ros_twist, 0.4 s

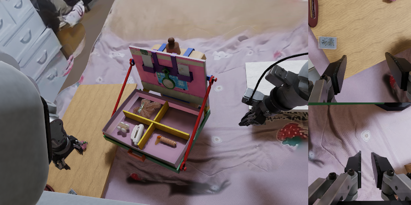R 480 -249 186, 17 48 -86, 94 -35 0, 17. L 297 300 188, 8 18 -98, 92 -39 0, 54. Camera 1 -193 860, 61 29 -74, 19 -96 -22

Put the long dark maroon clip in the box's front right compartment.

right_twist: {linear: {x: 0.000, y: 0.000, z: 0.000}, angular: {x: 0.00, y: 0.00, z: 0.00}}
right_gripper: {position: 0.018}
left_twist: {linear: {x: -0.053, y: 0.102, z: -0.019}, angular: {x: 0.14, y: -0.05, z: -0.08}}
left_gripper: {position: 0.054}
